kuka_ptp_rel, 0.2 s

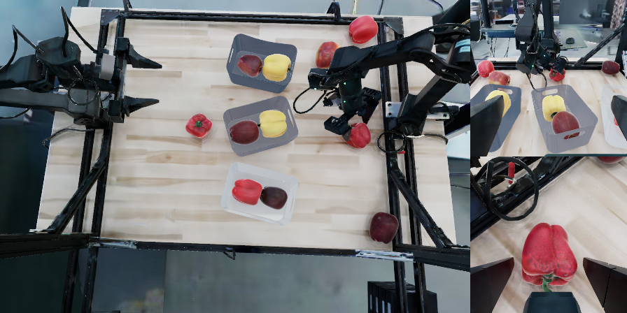R joints -21 99 46 -71 -21 18, -17 -319 47, -53 -35 -77, -68 72 13, 80. L joints 2 20 29 -19 2 1, 4 221 280, 1 -99 -17, -100 -1 0, 80. Camera -309 25 959, 21 1 -98, 3 -100 0

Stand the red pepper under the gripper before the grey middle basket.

R: PTP_REL {A1 0.21, A2 0.16, A3 -0.65, A4 0.90, A5 -0.11, A6 0.19}
R: GRIP(80.4)
L: GRIP(80.4)
